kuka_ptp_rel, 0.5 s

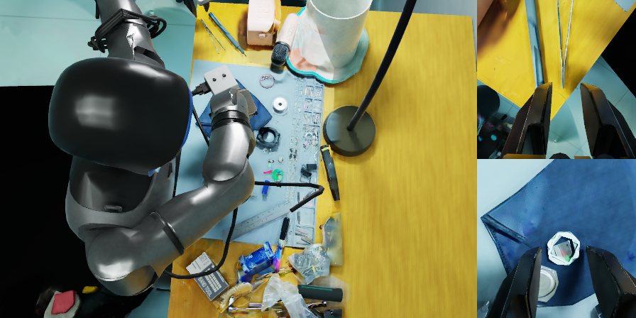R joints -110 24 99 35 72 42 26, 124 179 24, -14 23 -96, 87 49 -1, 35. L joints 44 77 24 49 -30 -42 -73, 45 417 50, 20 -29 -94, -82 -57 0, 22. Camera 165 -155 915, -2 27 -96, 100 6 0

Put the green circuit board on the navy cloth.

R: PTP_REL {A1 -3.42, A2 -2.43, A3 -3.30, A4 -3.66, A5 1.50, A6 2.38, A7 -0.26}
R: GRIP(35.2)
L: GRIP(23.0)
